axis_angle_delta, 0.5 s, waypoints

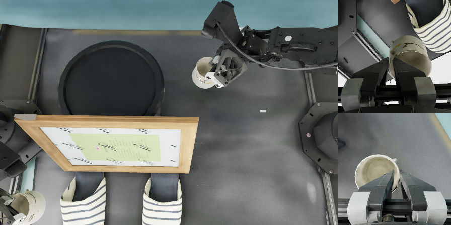R 179 -107 132, 30 42 -85, 85 -53 4, 7. L -170 344 164, 4 4 -100, -54 -84 -6, 4. Camera -128 -2 681, 29 2 -96, 1 -100 -1

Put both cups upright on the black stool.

right position: -2.1 3.7 8.8; rotation: -0.11 0.22 0.97 0.4; gripper: 0.0
left position: 3.3 -7.9 15.0; rotation: 0.00 0.02 1.00 18.6; gripper: 0.0
